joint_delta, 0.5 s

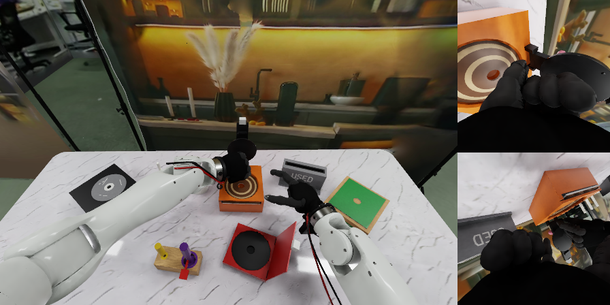R joints -99 -65 81 -93 -41 -6 0, 473 -175 104, 28 91 -29, -94 32 8, 93, tips -48 -89 191, -42 -211 198, 10 -130 121, 20 -128 110, 29 -125 98. L joints 44 -74 -27 -61 108 -19 17, 571 -59 93, 40 5 -91, 49 -86 17, 0, tips -23 156 174, -29 170 178, -16 137 116, -2 136 108, 9 134 100. Camera 74 -30 702, 71 1 -71, -1 -100 -2

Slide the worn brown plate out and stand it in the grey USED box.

L500471514573516533541500
